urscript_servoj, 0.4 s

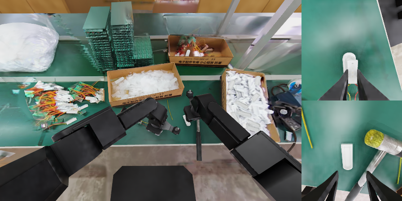R joints -14 19 34 -78 -27 -14 80, 480 -188 53, 0 0 -100, 23 -97 0, 48. L joints 30 -4 -60 61 -3 -64 -56, 436 -10 26, 0 -1 -100, -90 44 0, 15. Torso joints 0. Base. Camera 219 23 682, 50 -1 -87, 0 -100 1
servoj([-0.2507, 0.3367, 0.6013, -1.3684, -0.4634, -0.2506, 1.4010]) # right
rq_move(133) # right
servoj([0.5163, -0.0644, -1.0502, 1.0696, -0.0469, -1.1126, -0.9778]) # left
rq_move(218) # left
set_torso([0.000])
set_base([0.000, 0.000, 0.0000])

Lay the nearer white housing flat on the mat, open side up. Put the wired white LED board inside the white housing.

rq_move(132) # right
servoj([0.5263, -0.0546, -1.0667, 1.0352, -0.0712, -1.0996, -0.9393]) # left
rq_move(230) # left
